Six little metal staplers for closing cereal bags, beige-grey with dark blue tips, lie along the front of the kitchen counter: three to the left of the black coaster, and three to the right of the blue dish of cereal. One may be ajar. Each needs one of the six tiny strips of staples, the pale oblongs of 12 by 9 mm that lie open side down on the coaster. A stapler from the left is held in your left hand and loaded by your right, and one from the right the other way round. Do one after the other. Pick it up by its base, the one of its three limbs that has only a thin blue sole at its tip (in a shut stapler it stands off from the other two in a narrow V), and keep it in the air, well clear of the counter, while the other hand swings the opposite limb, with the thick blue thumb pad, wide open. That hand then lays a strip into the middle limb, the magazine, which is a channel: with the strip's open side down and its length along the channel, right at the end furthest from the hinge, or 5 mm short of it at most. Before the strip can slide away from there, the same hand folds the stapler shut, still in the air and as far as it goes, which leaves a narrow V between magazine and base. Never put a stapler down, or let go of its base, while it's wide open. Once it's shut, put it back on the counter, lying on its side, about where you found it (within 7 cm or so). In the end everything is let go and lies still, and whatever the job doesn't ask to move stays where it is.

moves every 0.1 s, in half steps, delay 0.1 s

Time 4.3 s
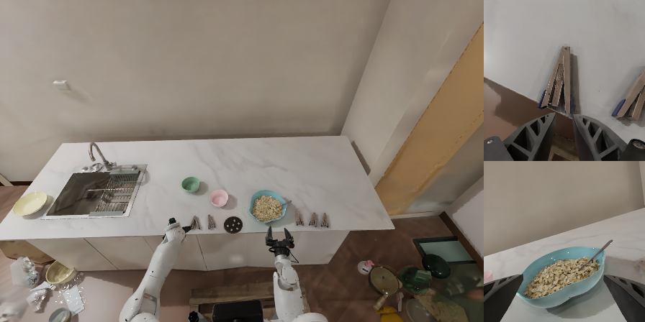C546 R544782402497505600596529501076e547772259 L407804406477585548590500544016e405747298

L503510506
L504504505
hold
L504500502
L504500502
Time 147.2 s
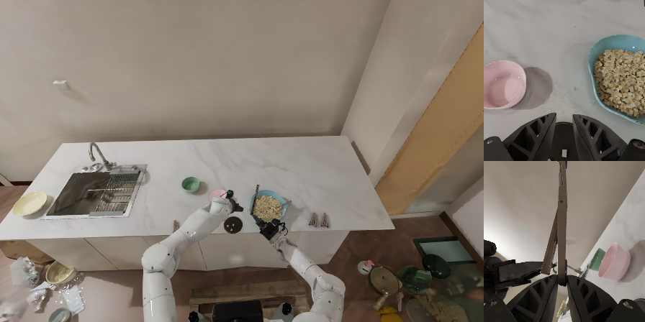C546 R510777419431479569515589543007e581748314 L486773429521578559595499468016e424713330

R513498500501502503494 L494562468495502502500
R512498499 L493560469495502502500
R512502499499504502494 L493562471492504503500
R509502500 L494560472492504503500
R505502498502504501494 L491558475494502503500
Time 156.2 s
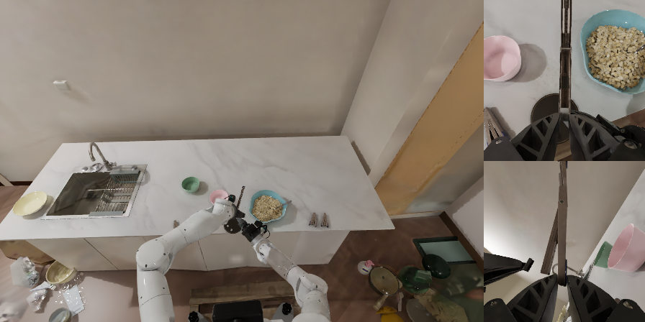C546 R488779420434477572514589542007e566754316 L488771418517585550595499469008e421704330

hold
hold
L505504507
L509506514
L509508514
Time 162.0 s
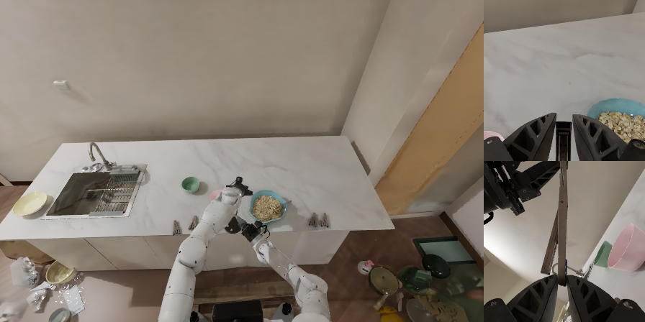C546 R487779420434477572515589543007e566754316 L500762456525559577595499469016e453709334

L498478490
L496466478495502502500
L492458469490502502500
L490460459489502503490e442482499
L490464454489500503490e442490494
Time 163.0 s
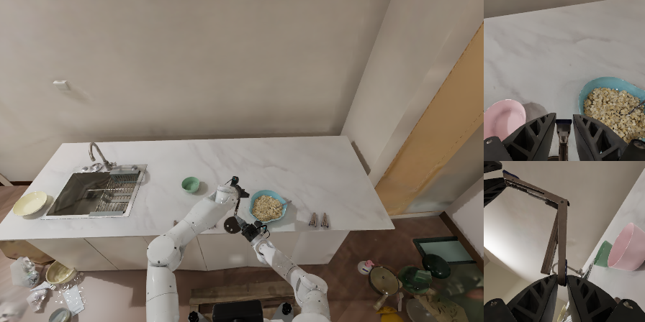C546 R487780420434477572515589542008e566754316 L494750438522570568595499470016e430701333

L484514444489502503490
L485524447489502503504
L486530450490502502500
L486538454489500503490
L486544459489500503490
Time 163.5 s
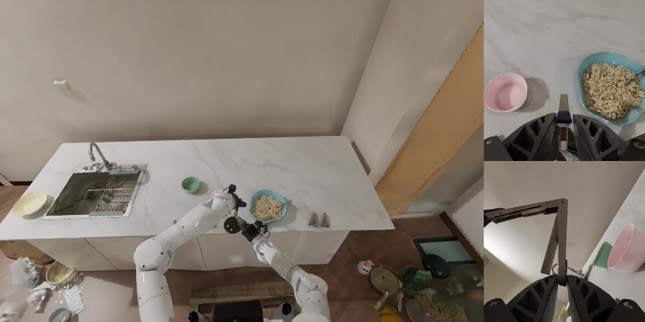C546 R488779420434477572515589542008e566754316 L490754424520577561595499469016e421702330

L489550465489500503504
L489554469489500503490
L493536483495500502494
L494532490495500502494
L495534493494500503494
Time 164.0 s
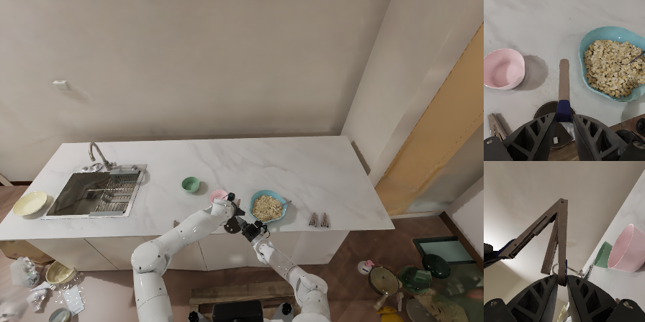C546 R488779420434476572514589543008e566754316 L488764417519581555595499469016e418705329

L495536493494500503490
L496528495
L496524498495500502504
L498522499
L498520499
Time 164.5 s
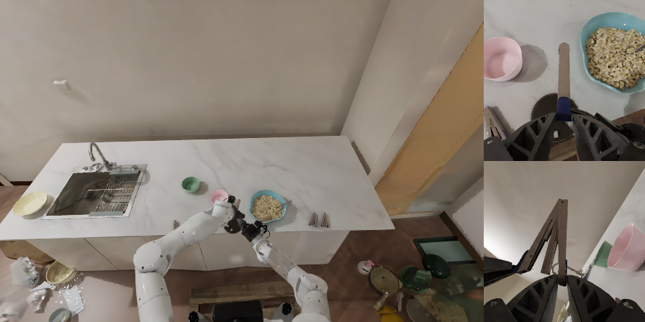C546 R487780420434477572515589542008e566754316 L487770416517584552595499469016e419707329

L499520502497500501500
L499522502
L497518501497500501500
R496496498 L496514498e505492503
R496494498 L495512497e505492503
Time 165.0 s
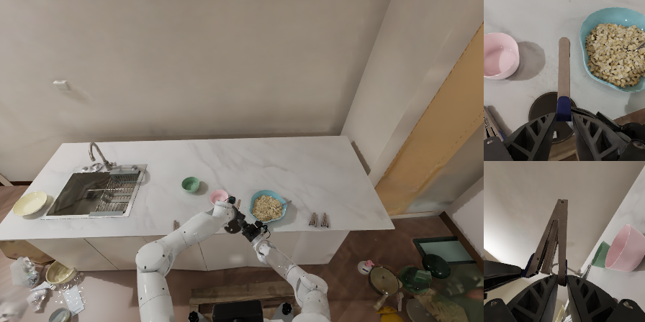C546 R488780420434478572515590542008e566754316 L488773417518584551595499469016e420708329

R496492498 L494510499
R496494498 L496510500
R496494498 L496510500
R496494498 L494512499
R496494498 L494512499
R496494498 L494510499
R496494498 L494504495
R496494498 L492496489
R496496498 L490492488497498501514
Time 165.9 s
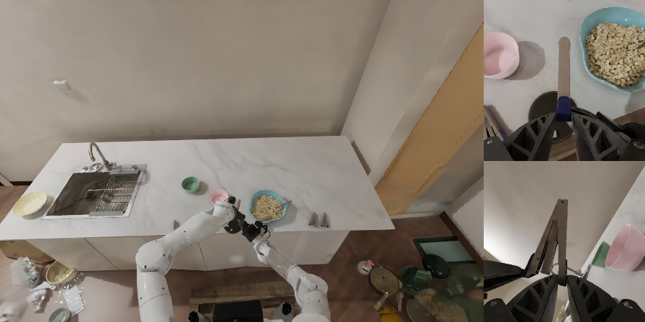C546 R488780420434477572515589542008e566754316 L488772416517584551595499469016e420706329

L493492487497500501509
R504510505 L496474486
R504514502 L496456486
R513510500494502486494 L498466495501500498506
R523508499491504470494 L500486500501500498506
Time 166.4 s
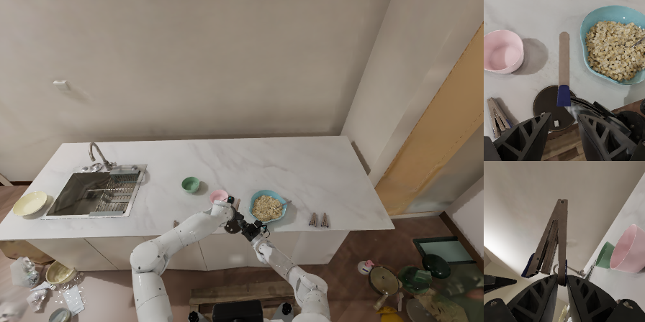C546 R487779420434478572516589542008e568753316 L486767413517585550595499469026e417704328

R548496498494504465494
R567492501494502465494
R579494505493502467494 Le502484501
R583494505493504469494 Le502484501
R566494503497502476494 L498498504
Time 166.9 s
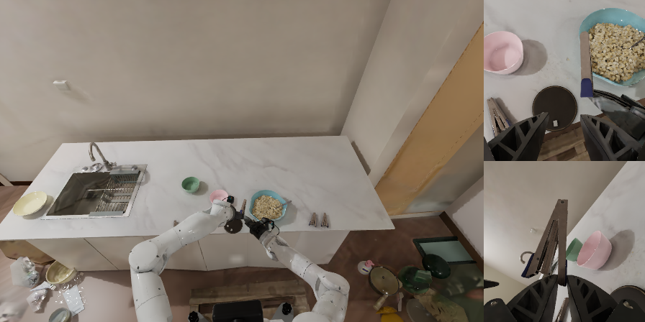C546 R500780420433504575542584533008e585745314 L486766412517585550595499469030e417702328

R566496503496502478494
R572498504494502477494e543472478
R574494505496502478494e539474478
R576500501495504479494
R577504500493502478494
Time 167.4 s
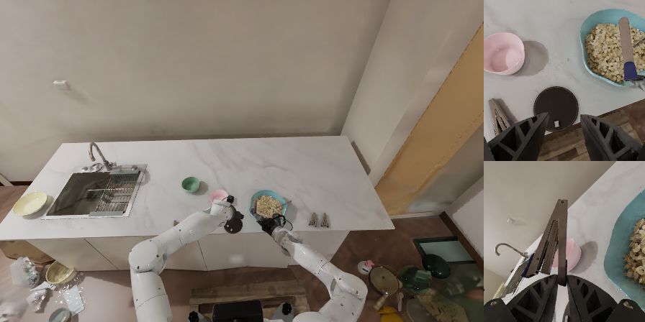C546 R516779421437520575559576529008e596736310 L486766413517585550595499469030e417701328

R572496504495502479494
R574496505495502479494
R575498503495502479494 Le502486501
R576498506496502482494 Le502486501
R574502505494502481494
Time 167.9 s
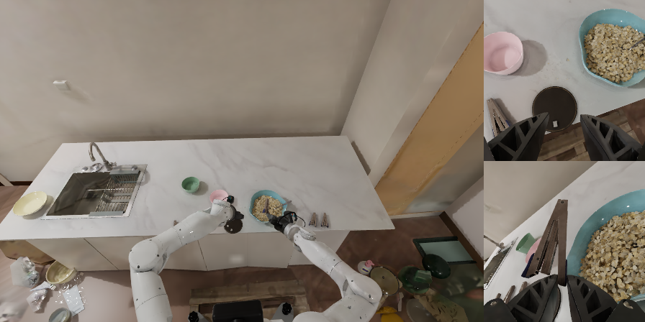C546 R533779421442535574571566524008e603729307 L486766413517585550595499469030e417700328

R579506505493502478494
R576504506495502479494
R576506506495504479494e511490488
R578512507493502478494e508492489
R573518502491502482494
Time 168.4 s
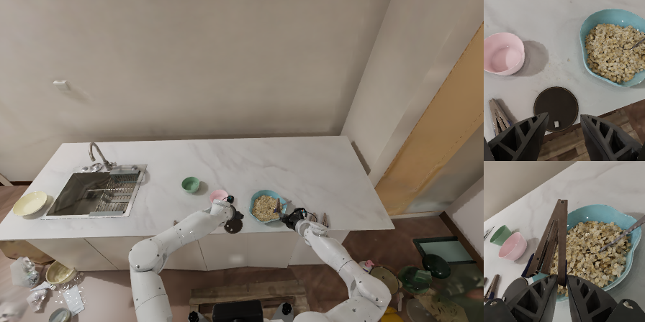C546 R550781422450549571582554521008e607724304 L486766413517585550595499469030e417700328

R573520502492502480494
R576518506494502477494
R570516505493502478494
R567520506491502477494
R571528506491500475494
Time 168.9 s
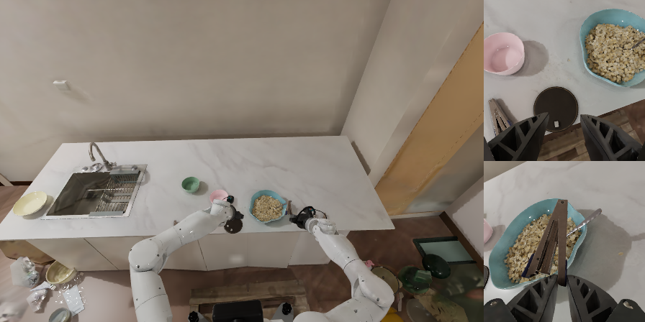C546 R567786422461563567591539517008e608722304 L486766413517585550595499469030e417699328

R560526507491500479494
R551530506491500477494
R551540506490498472494 Le502488501
R537532503492500480494 Le502488501
R524532506492500480494
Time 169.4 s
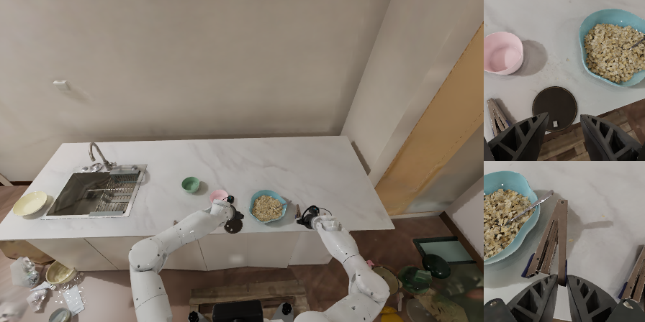C546 R581795422475576561597519515008e606721308 L486766413517585550595499469030e417699328

R521544502490498477494
R514538503492498480494
R507532504495498488494
R504530502497498492494
R502528501497500494494e486520506
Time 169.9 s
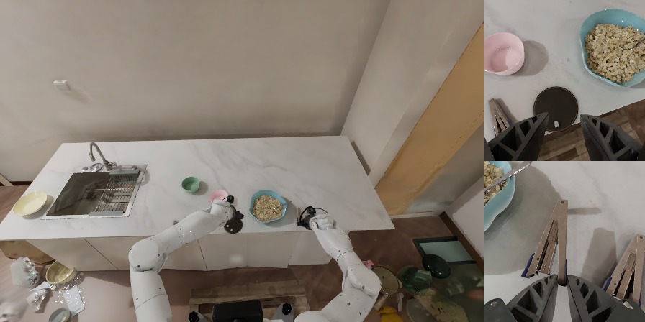C546 R585804423486582556599505516008e602723313 L486766413517585550595499469030e417698328

R501524498497500494494e488518505
R501528494
R503524495497500496494
R505520498497500496494
R503520499498498495494
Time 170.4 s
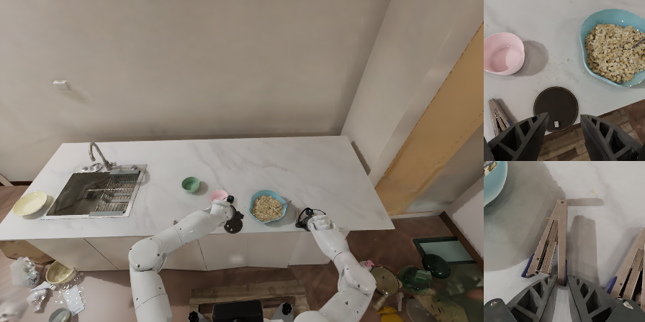C546 R585808423489583554599502516008e599726314 L486766413517585550595499469030e417698328

R503518499
R501512498
R504508497
R505506498
R505504498
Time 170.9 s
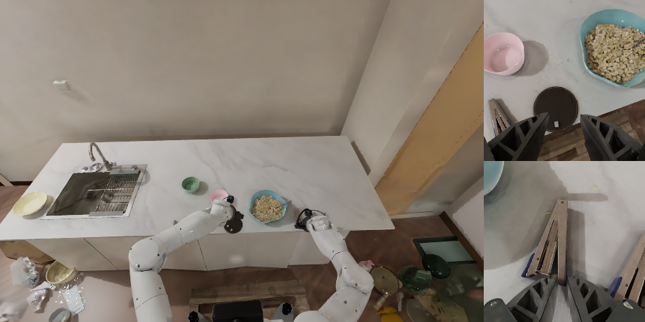C546 R585811423490584554598501517008e598727315 L486766413517585550595499469030e417698328

R504504497
R504502497
R504502497
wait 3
R501500498498500499514
R501500498498500499509
R501482489500500500505
R503466481
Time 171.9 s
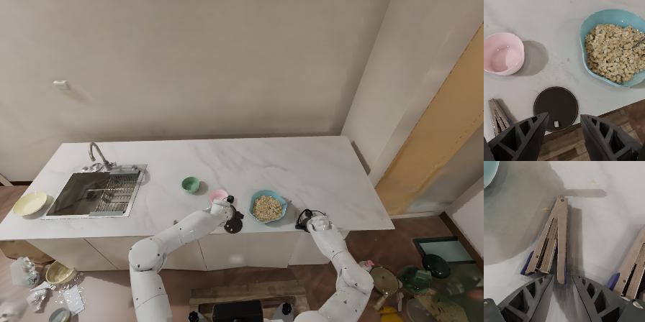C546 R586811422491584553599500517016e599727314 L486766413517585550595499469030e417698328

R523458478500514500500
R540460476498528499500
R547476475497526501500
R548492478497520501500
R546498481498516499500
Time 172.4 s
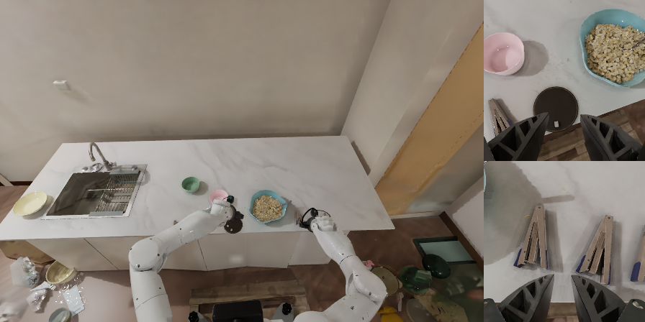C546 R593802418500584554600500501016e605724308 L486766413517585550595499469030e417698328

R532498487500512500500
R523504494499510502500
R519508499497510501500
R516510499498510499500
R509510500499506502500
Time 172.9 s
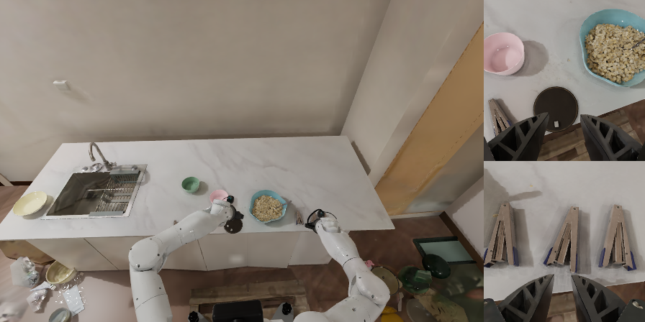C546 R601803416506585553600499490016e606723306 L486766413517585550595499469030e417698328

R509510500499506502500
R513508500499508502500
R511508501499506502500
R509506500
R502504501
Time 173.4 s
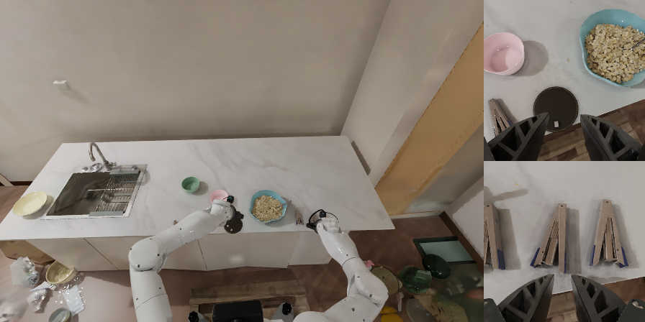C546 R604804416508585552599500485016e605724307 L486766413517585550595499469030e417698328

hold
hold
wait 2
R499514502
R499524502500502500500
R498524499
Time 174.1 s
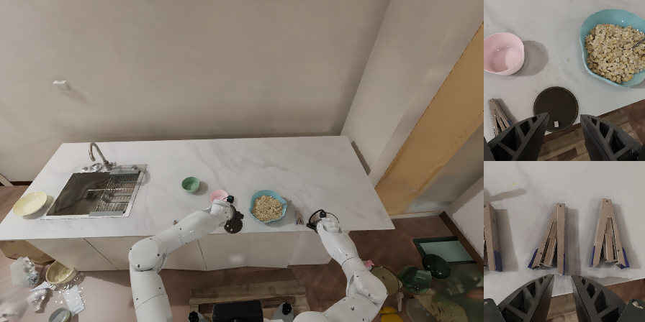C546 R604806416508585553599500484016e605725308 L486766413517585550595499469030e417698328

R497520501
R500516504
R501516507
R500512504
R499504506
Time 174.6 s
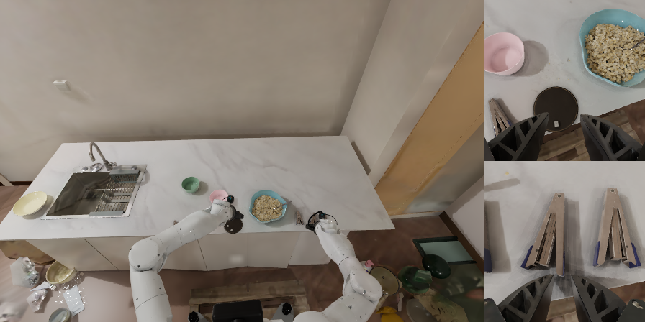C546 R604811417509585552599500484016e603727309 L486766413517585550595499469030e417698328

R500498509
R501498512500500500494
R501498512500500500494
R500498509500500500487
R499498506500500500490
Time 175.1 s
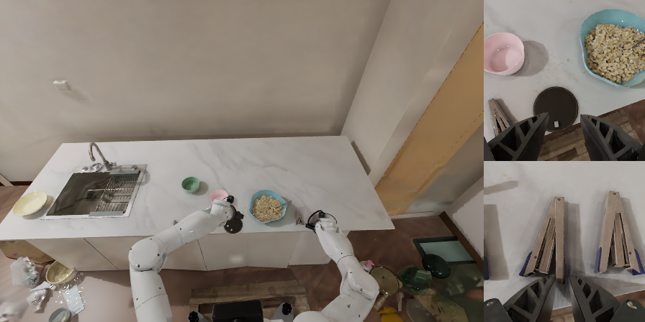C546 R605811419509585552599500484009e601728311 L486766413517585550595499469030e417698328

R498498504500500500494
R499498502500500500494
R500498500500500500494
hold
R499462502506500505494
R497426501513500514494
R491418500520498522494
